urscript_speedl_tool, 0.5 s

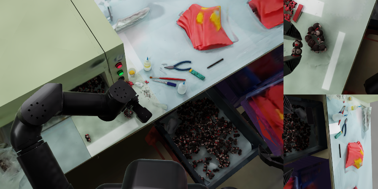R 454 941 207, -30 58 76, 92 -2 38, 94. L -110 1088 385, -17 98 13, -64 -1 -77, 31. Camera 1142, -1 92 38, 100 2 0

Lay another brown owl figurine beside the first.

speedl(in_tool([0.000, 0.000, 0.000, 0.00, 0.00, 0.00]), a=5) # right
rq_move(0) # right
speedl(in_tool([-0.005, 0.048, 0.004, 0.15, 0.10, 0.60]), a=5) # left
rq_move(201) # left
